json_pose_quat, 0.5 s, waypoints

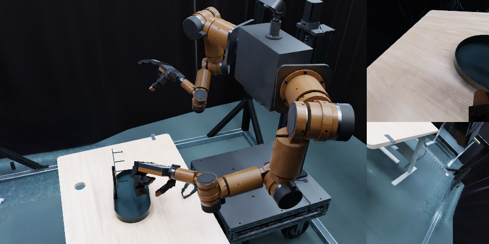R 333 -554 186, 76 1 -65, 0 100 2, 150, tips -94 -46 167, -184 -207 116, -160 -231 112, -37 -90 43, -19 -109 36. L 553 184 64, 27 29 -92, 92 -36 15, 45, tips -96 75 148, -100 121 151, -76 139 150, -37 91 43, -19 109 35. Camera 787 1239 1165, -28 -77 -56, -94 34 0
{"right": {"position": [0.333, -0.554, 0.186], "rotation": [0.419, 0.006, 0.908, 0.008], "gripper": 0.150, "thumb": [-0.094, -0.046, 0.167], "index": [-0.184, -0.207, 0.116], "middle": [-0.160, -0.231, 0.112], "ring": [-0.037, -0.090, 0.043], "little": [-0.019, -0.109, 0.036]}, "left": {"position": [0.553, 0.184, 0.064], "rotation": [0.043, -0.801, -0.564, -0.196], "gripper": 0.045, "thumb": [-0.096, 0.075, 0.148], "index": [-0.100, 0.121, 0.151], "middle": [-0.076, 0.139, 0.150], "ring": [-0.037, 0.091, 0.043], "little": [-0.019, 0.109, 0.035]}}

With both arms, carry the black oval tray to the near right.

{"right": {"ring": [-0.037, -0.091, 0.042], "little": [-0.019, -0.109, 0.035]}, "left": {"position": [0.561, 0.186, 0.040], "rotation": [0.039, -0.801, -0.563, -0.197], "thumb": [-0.095, 0.075, 0.148], "index": [-0.100, 0.121, 0.150], "little": [-0.019, 0.110, 0.034]}}
